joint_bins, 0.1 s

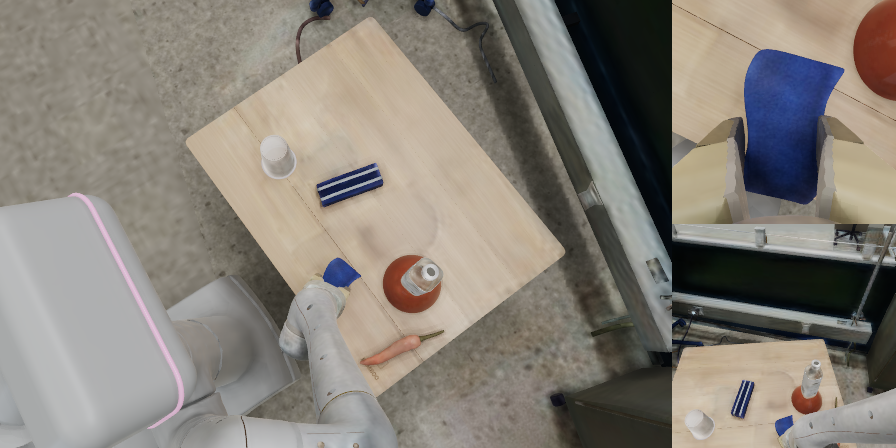R joints -10 21 65 144 101 -26 -87, 334 -37 87, 31 16 -94, 50 -86 2, 55. Camera 294 -117 1394, 10 15 -98, 84 -55 0

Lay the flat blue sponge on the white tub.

136 130 127 121 133 121 131 28
